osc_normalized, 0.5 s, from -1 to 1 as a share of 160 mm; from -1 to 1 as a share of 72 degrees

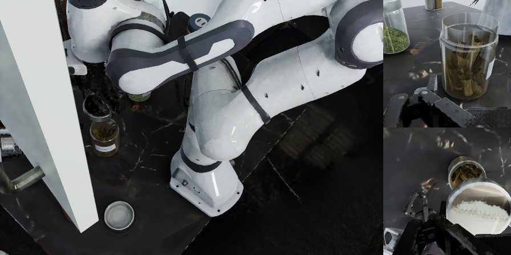R 225 -149 214, 0 0 -100, -97 -24 0, 77. L 246 -106 57, -41 -87 -29, -91 42 0, 88. Camera -227 121 1004, 29 -44 -85, -67 -73 15

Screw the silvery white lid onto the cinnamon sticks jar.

[0.000, 0.000, 0.000, 0.000, 0.000, 0.000, 0.16, -0.046, -0.096, -0.035, 0.000, 0.000, 0.000, -1.00]
